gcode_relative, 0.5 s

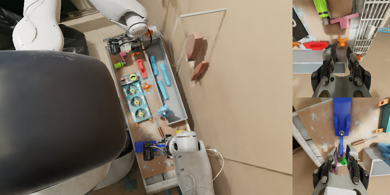R 285 -113 58, -25 5 -97, 19 98 0, 27. L 272 375 57, -7 -1 -100, -2 100 -1, 26. Camera 216 -62 1056, 5 18 -98, 97 -25 0

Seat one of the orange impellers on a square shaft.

T1 G91 G1 X0.5 Y1.7 Z-19.2 A0.4 B0.2 C-0.5 S26.8
T2 G91 G1 X-0.9 Y1.5 Z-19.5 A-0.1 B0.1 C0.1 S27.0
